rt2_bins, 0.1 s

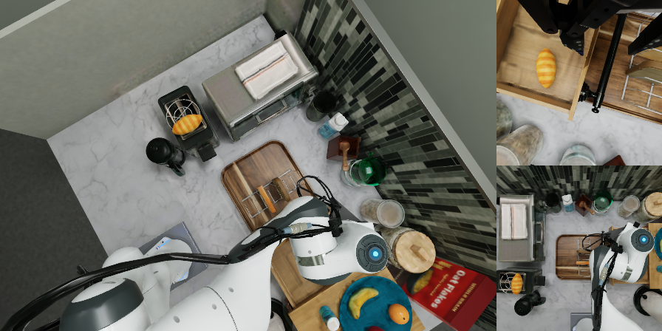R 540 -135 216, 0 0 -100, -29 96 0, 66. Camera 398 90 1043, 6 8 -100, 86 -52 1

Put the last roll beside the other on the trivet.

0 133 107 119 128 129 130 21
